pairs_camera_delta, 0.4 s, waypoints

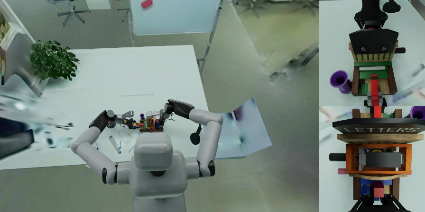R 3 142 1427, -27 51 82, -4 -85 52, 10. L -186 161 1444, 72 33 61, 4 86 -51, 30. Camera 1345, 0 -52 -86

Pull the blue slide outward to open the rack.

R: position x=+7 y=+0 z=+0 rotation rx=+0.0 ry=+0.1 rz=+0.0 grip=-10 | L: position x=+0 y=+0 z=+0 grip=-30
